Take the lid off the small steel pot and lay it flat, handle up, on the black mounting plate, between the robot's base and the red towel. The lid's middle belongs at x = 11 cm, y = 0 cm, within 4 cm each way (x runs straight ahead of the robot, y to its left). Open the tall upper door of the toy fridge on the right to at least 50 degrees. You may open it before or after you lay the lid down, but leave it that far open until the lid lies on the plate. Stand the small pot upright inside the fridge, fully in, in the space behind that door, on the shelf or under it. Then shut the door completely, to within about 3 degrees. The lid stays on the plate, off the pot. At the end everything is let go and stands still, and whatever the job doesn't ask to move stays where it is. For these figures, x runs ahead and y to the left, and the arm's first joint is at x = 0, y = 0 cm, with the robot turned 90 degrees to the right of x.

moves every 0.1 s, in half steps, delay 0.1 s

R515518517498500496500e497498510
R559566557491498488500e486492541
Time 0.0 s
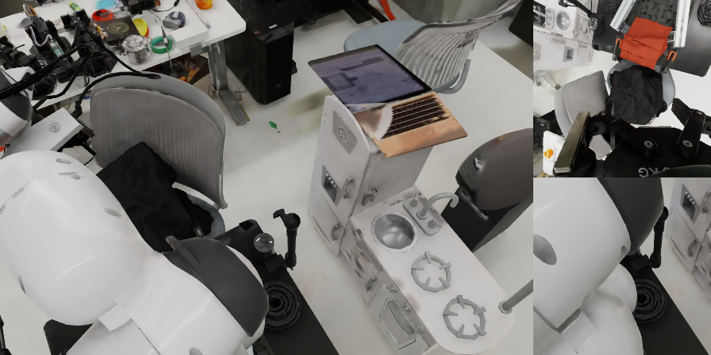C556 R411677370524597510431524432089e476606276

R626636605483494477500e475484582
R702716636470486466500e461484628
R665684607472488474500e466488610
R705722582462482468500e458494633
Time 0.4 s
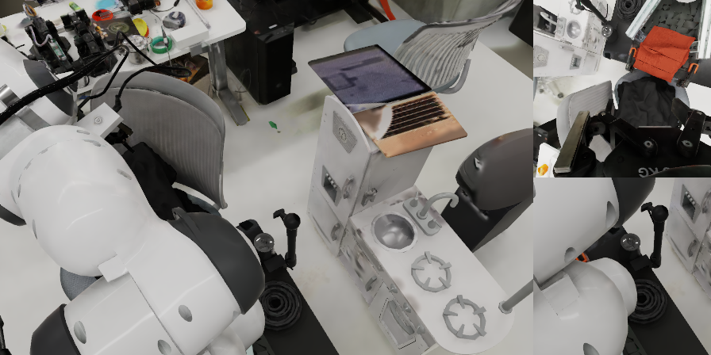C556 R425690380533594505434526429089e475605283

R635646546475484479500e471500592
R688680523464476474500e470508608
R732704486454470473500e471518624
R687660481463476478500e478516595
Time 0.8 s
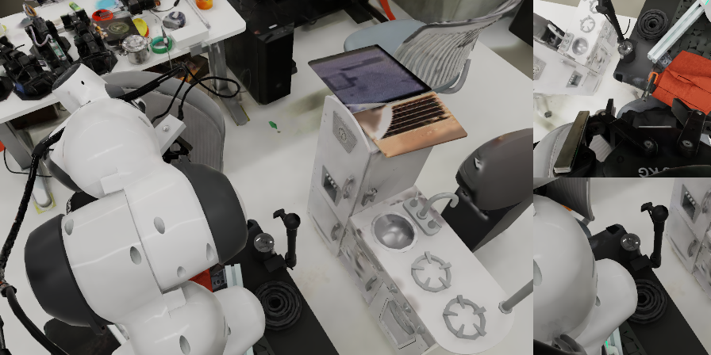C556 R457722390548587489445520419089e469605302

R693662449457476482500e476522604
R668634434457474486500e479526591
R637602440465476490500e486522571
R586564461478484495500e493514545
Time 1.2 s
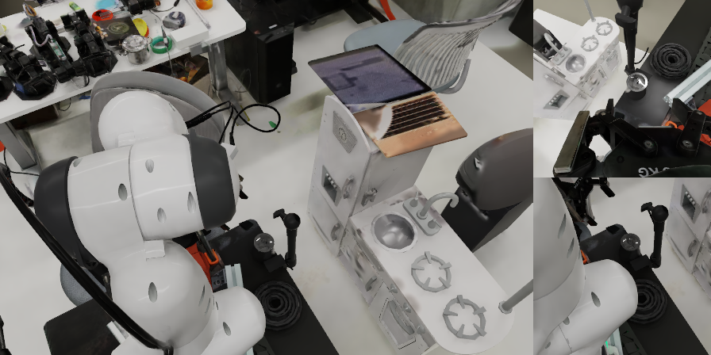C556 R487746381560576476456506411089e465608317

R537530486490490501500
R510508503498494502500
R503500510502494504500
R503498510502496504500
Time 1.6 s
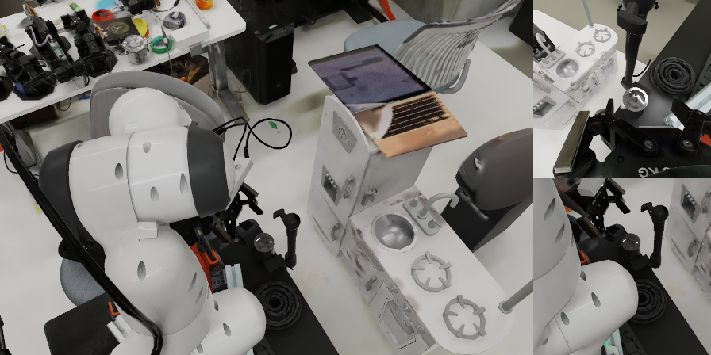C556 R494753377562573472459499409089e464610322

R503498510
R504496508
R504496506
R504496504
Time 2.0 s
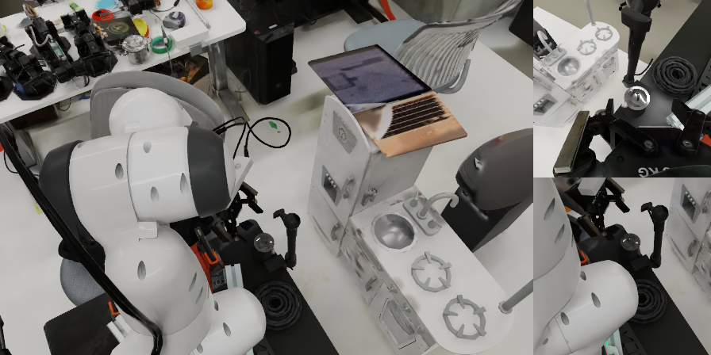C556 R494753378562574473461499408089e464609322

R502496502
hold
hold
hold
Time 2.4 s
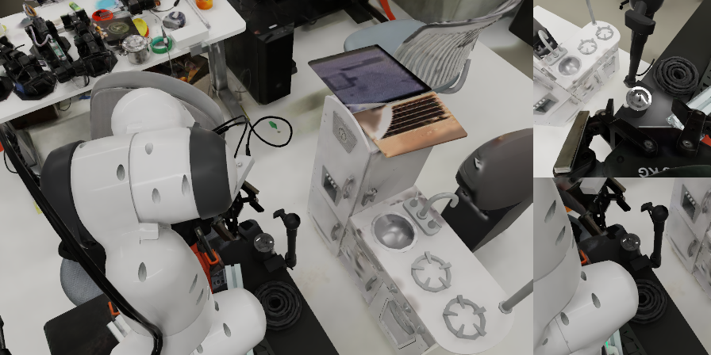C556 R495752378561574473461500408089e465609322

hold
R500500496
R500500496
R500500496
R500500496
R500500496
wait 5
R506508496500504500487
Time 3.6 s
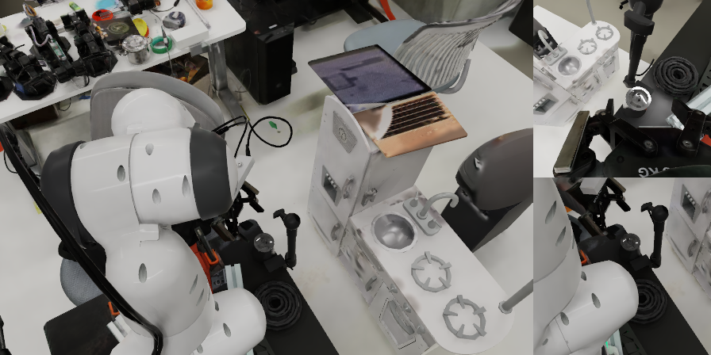C556 R495752378561574473461499408089e465609322

R512518493500508500487
R519530489500512500473
R525542486502516500482
R525550488502518498470
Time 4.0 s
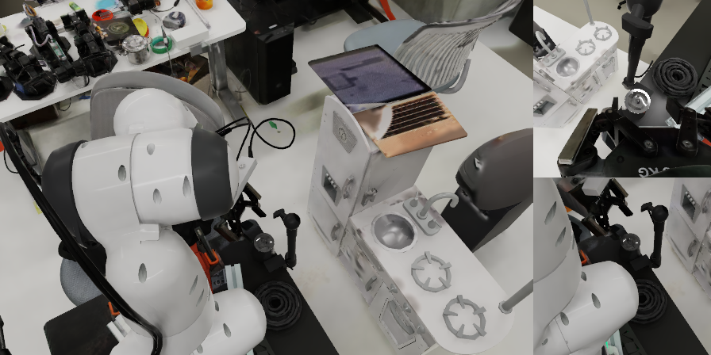C556 R496753377561574472459499409071e465609322

R521554489502518498480
R516552493500514498487
R510550497500510498500
R506544500500508498500
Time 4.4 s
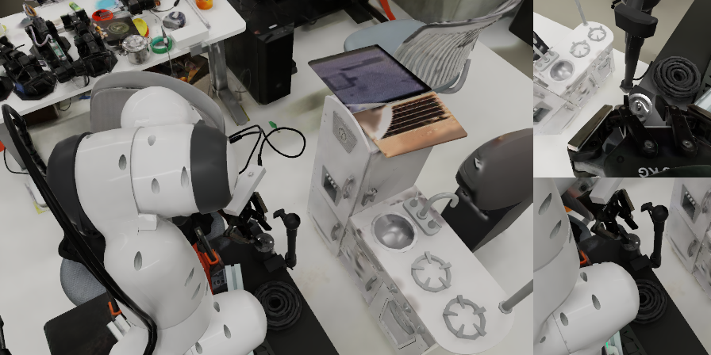C556 R500758374559575469454499411045e465611326

R504538504502508498500
R504530506502506498500
R502522508502506498500
R503518510502506498500
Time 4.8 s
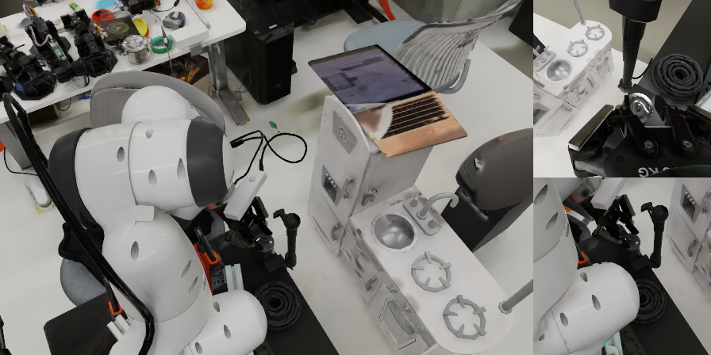C556 R500761373559574468454499411044e463612328

R503516510502506498500
R503516510502506498460
R503516510502506498460
R502514508500506498460
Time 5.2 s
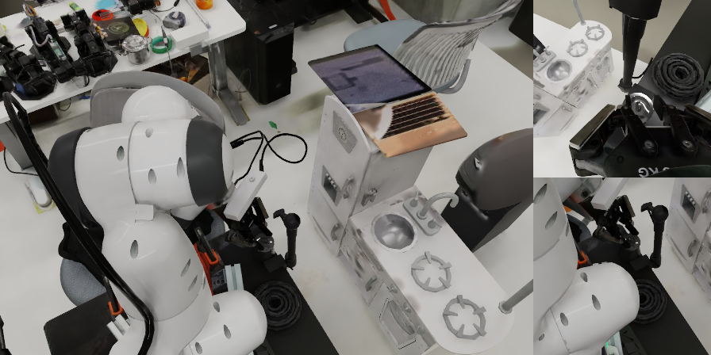C556 R500762374559574468453500412035e463613329

R502512506500504498470
R500508504500502500479
R500504502500500500488
R498500500500500500495
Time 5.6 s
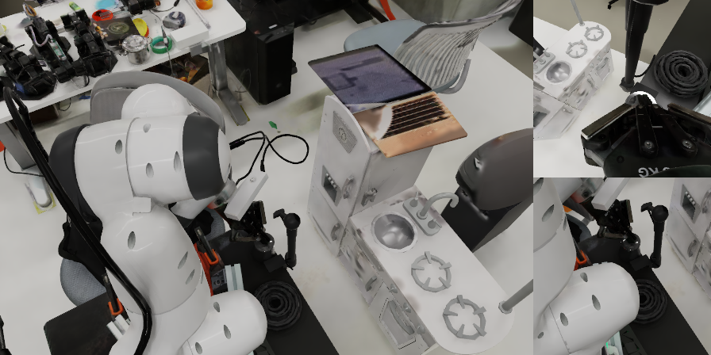C556 R501763375559574467451500413005e462614332

R498500498500500502495
R498500498500500502495
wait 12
R496486500
R492472502
R484454499
R478438495500502500495
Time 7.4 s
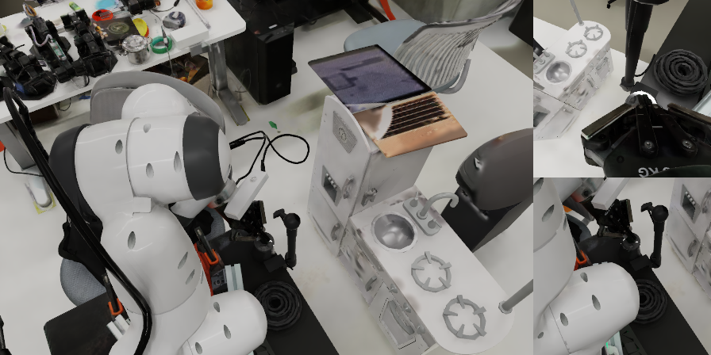C556 R500763375558575467451500413005e462614331

R464440468498508498495
R450448439496516498495
R430464402496524496495
R419474375496530494495
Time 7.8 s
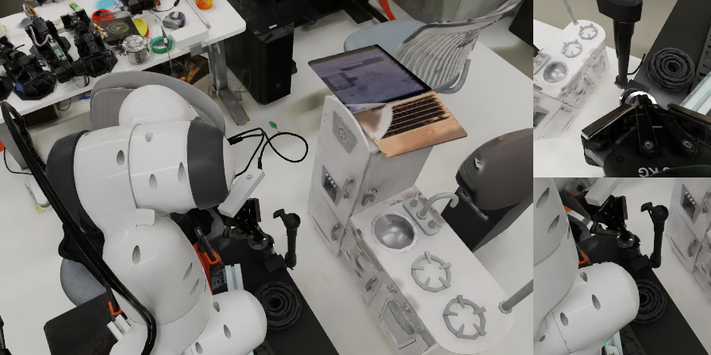C556 R495759372554576464446500416005e464611326

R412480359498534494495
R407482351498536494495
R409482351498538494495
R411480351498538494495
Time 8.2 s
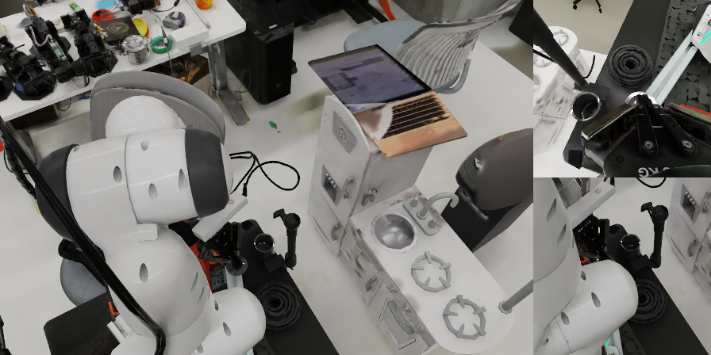C556 R483760357548576455433498426005e463609321

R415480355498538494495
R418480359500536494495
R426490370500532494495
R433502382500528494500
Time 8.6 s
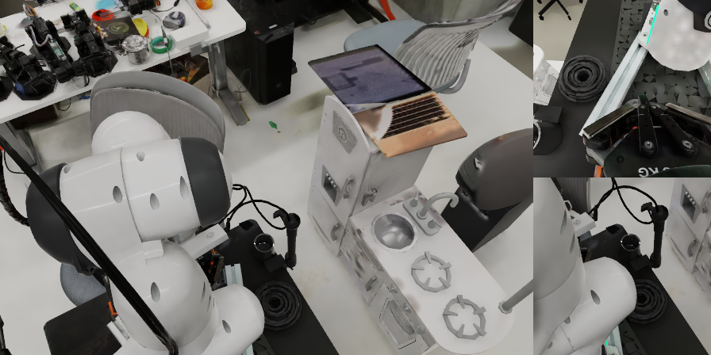C556 R468761335536575445418498443000e464607315

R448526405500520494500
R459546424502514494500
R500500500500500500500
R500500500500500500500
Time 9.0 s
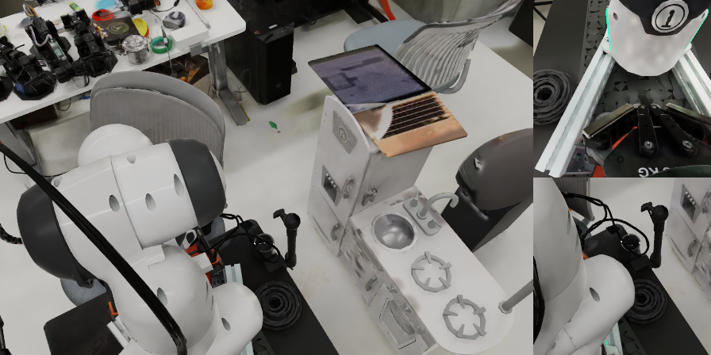C556 R459765322529576441412498453000e462607313

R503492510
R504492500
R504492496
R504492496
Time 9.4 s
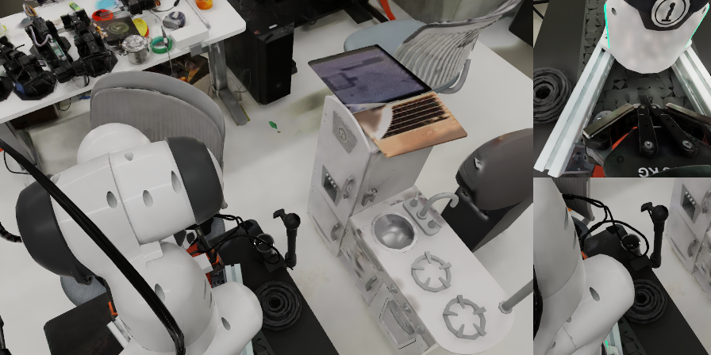C556 R459765323529576442411498454000e462607314

R509492512498492498540
R514492525498486498540
R523492559498472496540
R535492584496462494540
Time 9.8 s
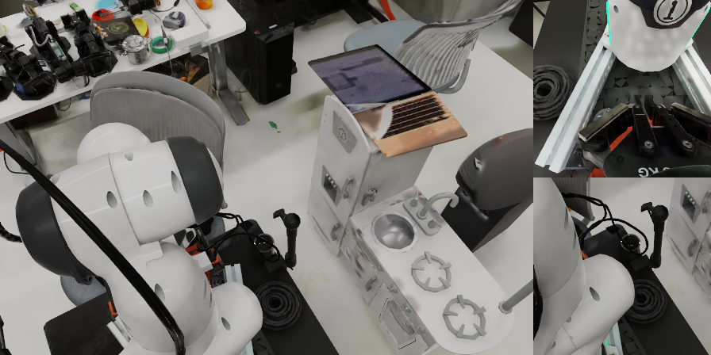C556 R459765325530577443413498451017e461607314

R539492590493460490540
R541494586491462488540
R538494568491468488536
R533494552491474488527
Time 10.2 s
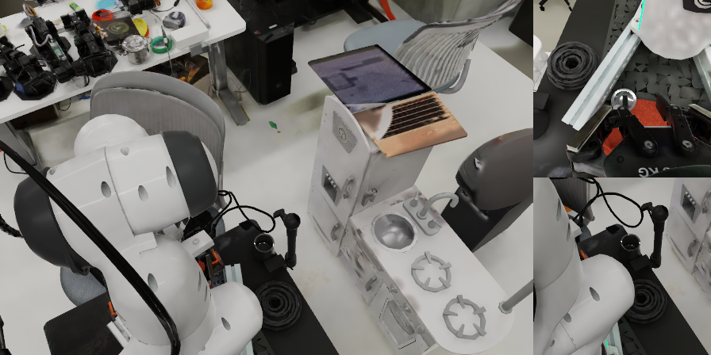C556 R462765338539578451422499437053e459608317

R528492530491482488518
R523490517491488490509
R520490507491492490500
R518490503494494492500
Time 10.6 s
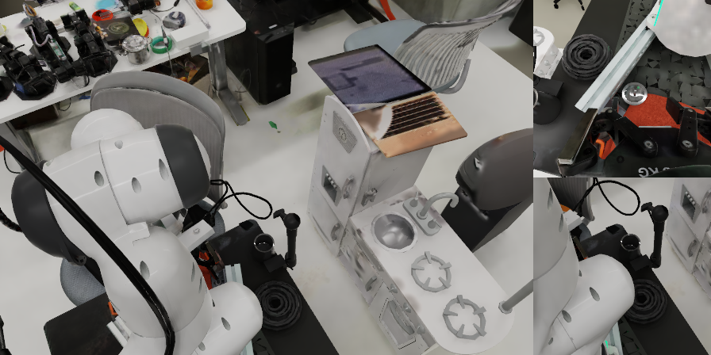C556 R463766342543577453427499432075e457610320

R518488503494494492500
R518488503494494492500
R514490503496496494500
R508494504496496496500
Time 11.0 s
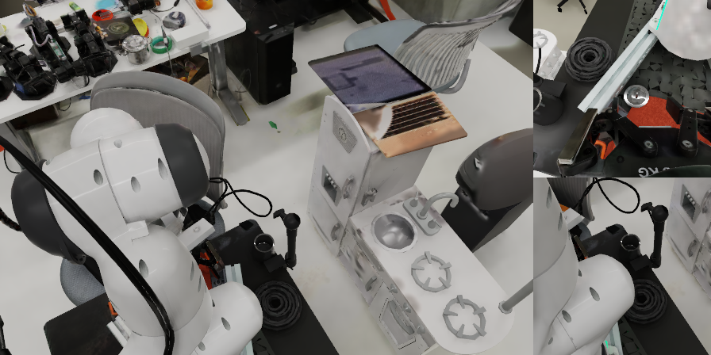C556 R465765343546575452428499431075e457610321

R504498502
hold
hold
hold
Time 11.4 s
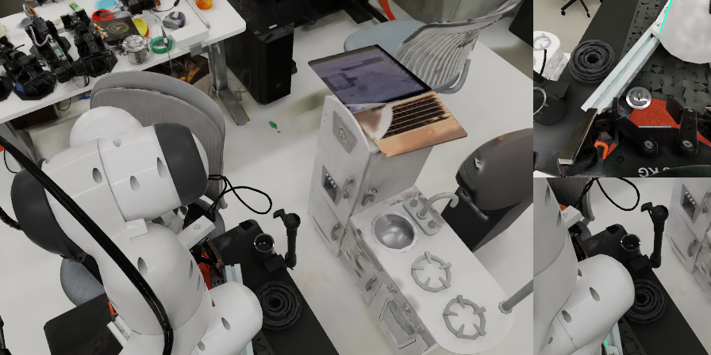C556 R466764343547574451429499430075e457610321

hold
hold
hold
R504508492502502500488
R507518486502504500488
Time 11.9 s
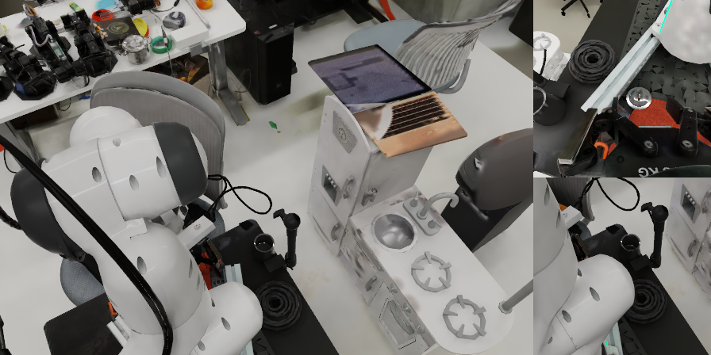C556 R466764343547573451429499430074e456610322

R515530475502506500472
R520542469502510500481
R520550467504510502469
R520552469504510502478
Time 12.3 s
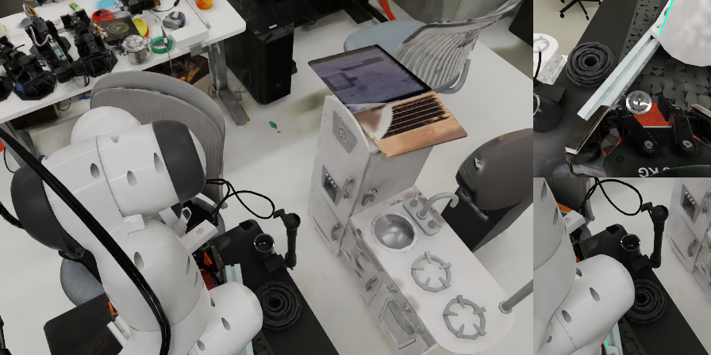C556 R468767340547572450428499431048e455611324

R515548475506508502485
R509544481506508502494
R505538488506506502500
R502532492506506502500
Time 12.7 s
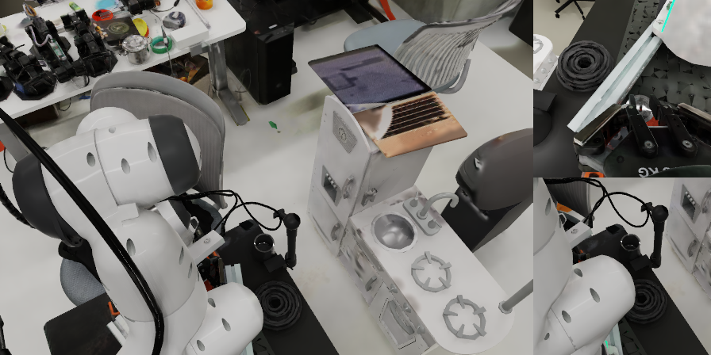C556 R470772337546572448427498432028e453614328

R500524494506506502500
R498518496506506502500
R498514498506506502500
R496512498508506502500
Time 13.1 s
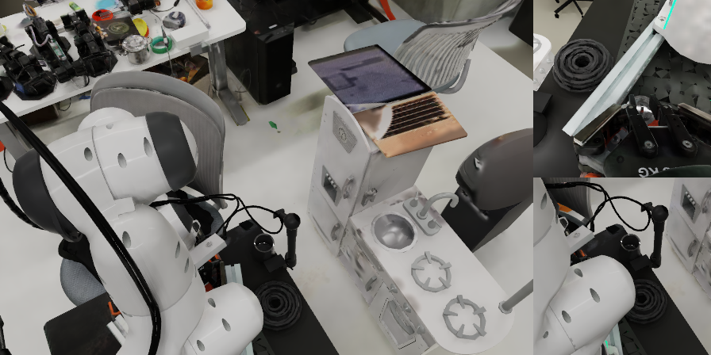C556 R471774336546572448427498432028e452615330

R496510500508506502500
R496510500508506502500
R498508496506504502472
R500506494502502500472
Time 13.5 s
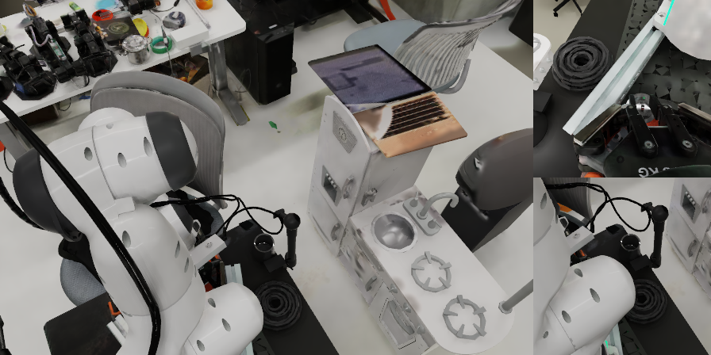C556 R470775337545573449426499433026e452615330

R500502494502502500476
R500500498500500500485
R498500500500500500495
hold
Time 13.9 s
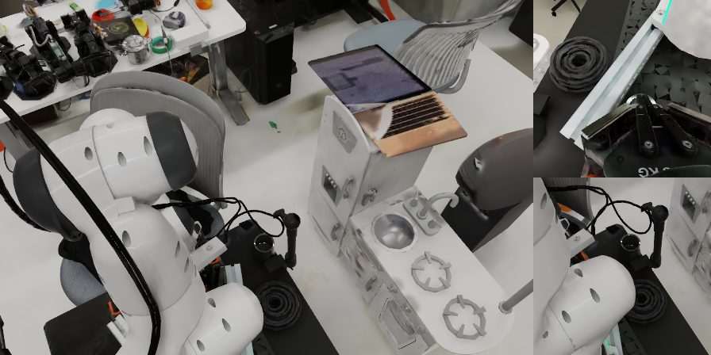C556 R470776336545574449425500434005e452615330

hold
hold
hold
hold
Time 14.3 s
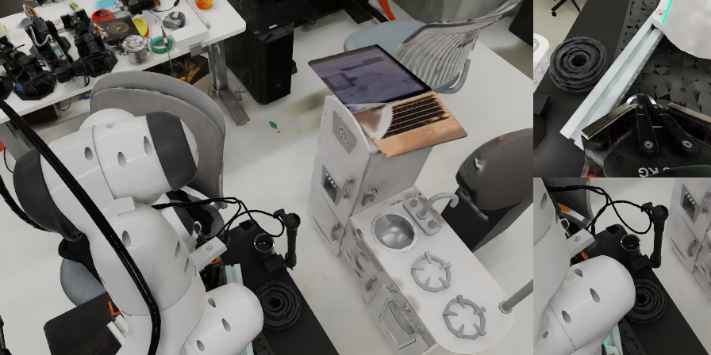C556 R470776336545574449425500434005e452615330

hold
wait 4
R498486502
R500474502
R496458496
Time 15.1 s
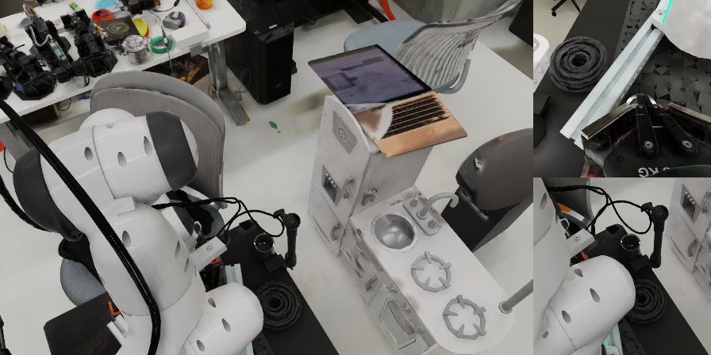C556 R470776336545574449425500434005e452615330

R493444488500504500496
R480446465500510500496
R465456442500518500496
R453468419500524500496
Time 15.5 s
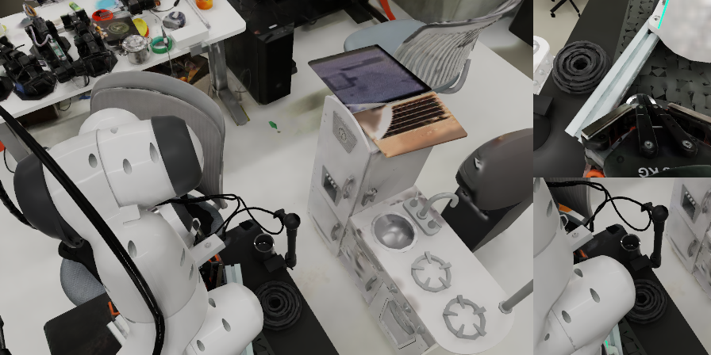C556 R469772335543574448423500436005e454613326

R447476409500526500496
R449482411500524500496
R453484417500522500496
R460498434500518500496
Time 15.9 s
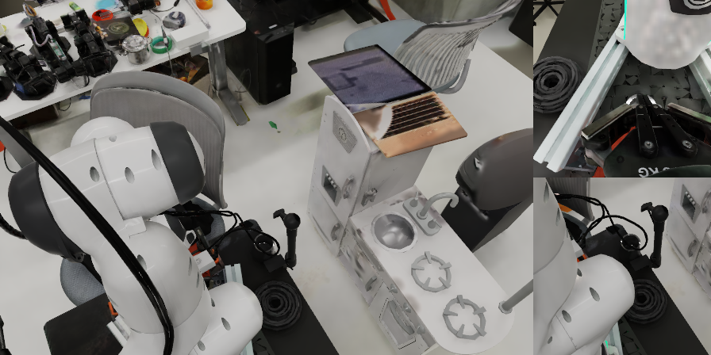C556 R462770324536574443416500446005e455610322

R469512448502516500496
R478526467504510500496
R489534479502506500496
R495534484
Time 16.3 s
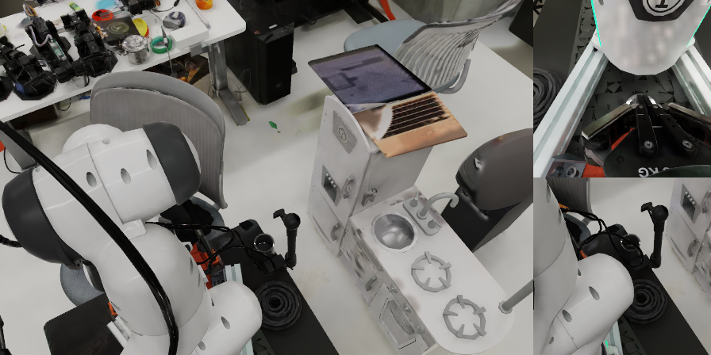C556 R457772318532574441412499452005e454610321

R499534488
R500524492
R498516494
R496510498
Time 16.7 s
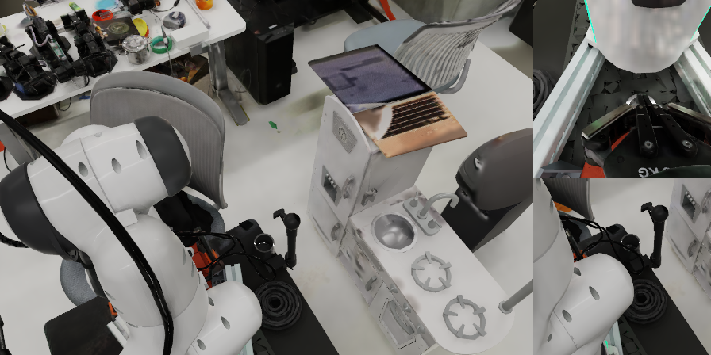C556 R458775316532574441412500453004e451612324

R494506498
R494504498500500502538
R494504496500500502538
R496504496500500502536
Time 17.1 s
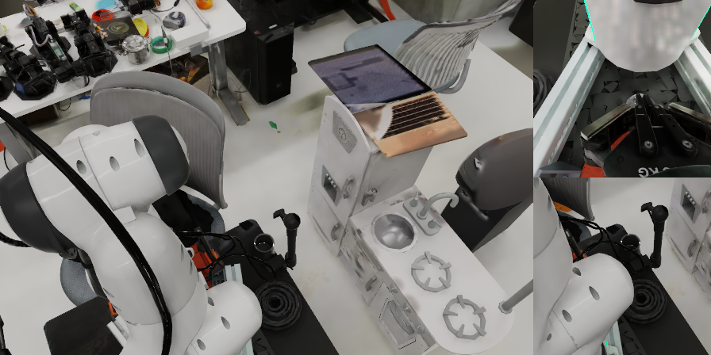C556 R457776317531574441411500454012e450613325

R498502496498498500527
R500502498498498500518
R500500500500498500509
hold
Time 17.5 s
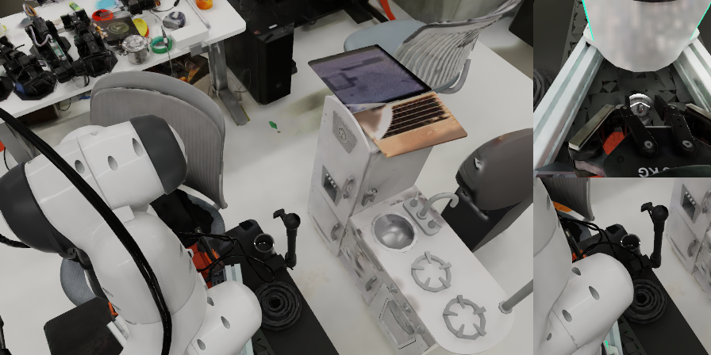C556 R457776316531574441412500453043e450613325

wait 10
R498486504
R496474508
R493444518
R492416529
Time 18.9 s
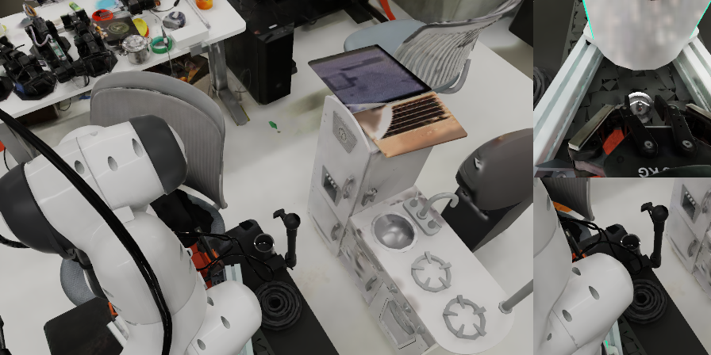C556 R456776317531575441412500453043e451612324

R505406550500494498500
R516404567502490500500
R544418594502482498500
R565432612502476498500
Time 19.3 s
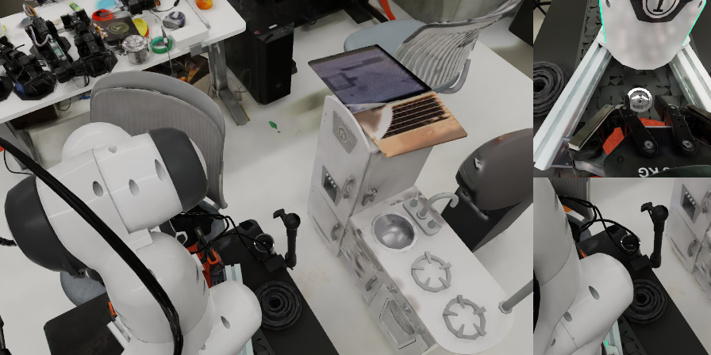C556 R456766325533575443414499449043e458608317

R584442631500472498500
R594448641498468498500
R599450646498466498500
R599452648496464498500
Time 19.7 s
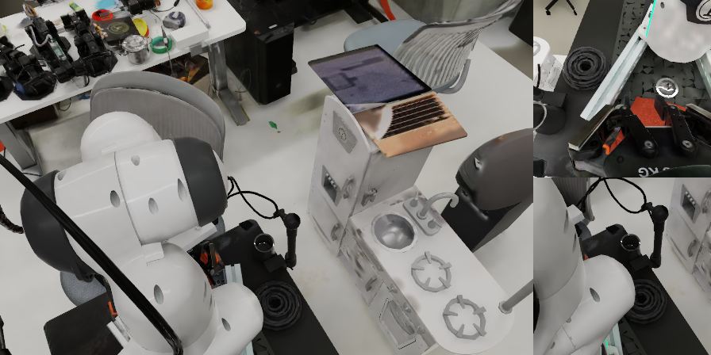C556 R466758344541577451423500436043e463607314

R603458646496464496500
R607466646496464494500
R615482644494466492500
R620494639494468492500
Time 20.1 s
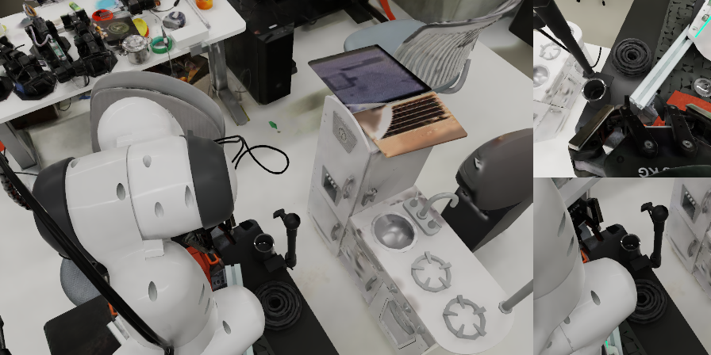C556 R478752366548579461436500423043e465608317

R628510635491470490500
R634526634494472492500
R638544628494474492500
R642554624494476492500
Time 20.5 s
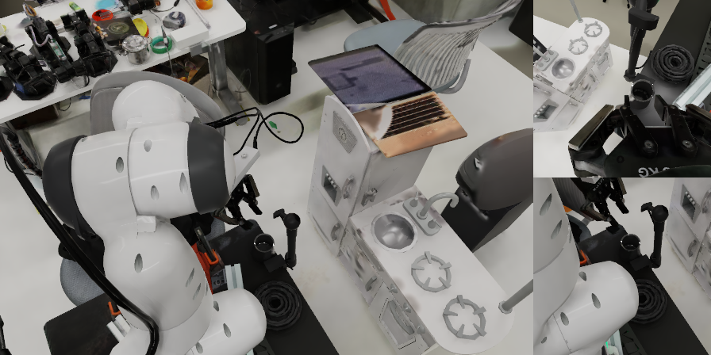C556 R495752385554578468448501414043e464611326

R643564620493476490500
R643570620493476490500
R639576618493472488500
R635582618495468488500
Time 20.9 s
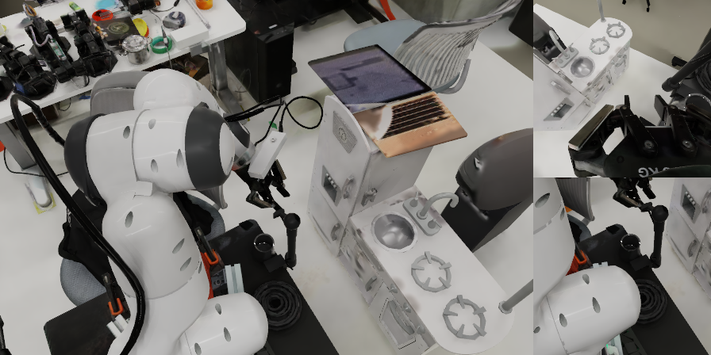C556 R514759402559576473458501409043e463620341

R627588617495464488500
R619592613495462490500
R611598610495458490500
R605602608495456488500
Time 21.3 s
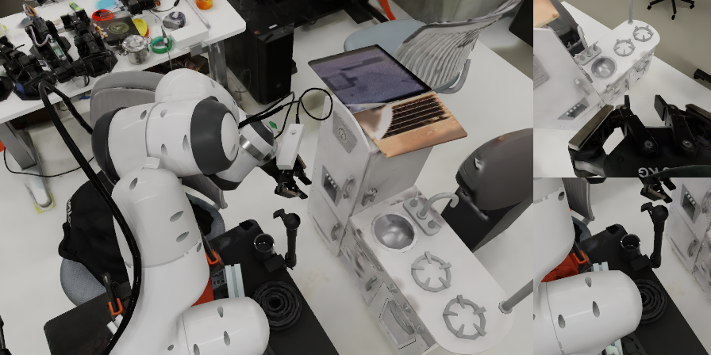C556 R531769418566574484474502403043e464632354

R598606604495454488500
R592608601495452488500
R584602593495456490500
R577594586497460490500
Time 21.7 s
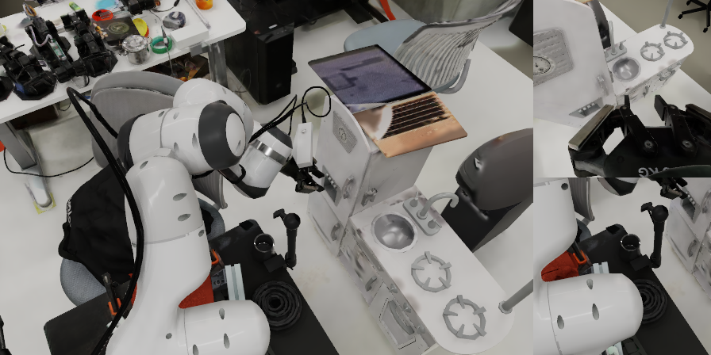C556 R543782431571570498496501400043e466647365

R566582574498466492500
R558570565500470494500
R545556549500476494500
R536546538500482496500
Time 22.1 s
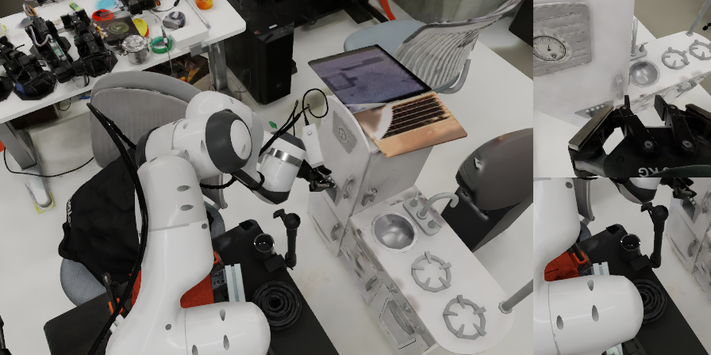C556 R551792441573568509513500401043e468660371

R525534525500488498500
R517526515502494500500
R514518507
R512516503
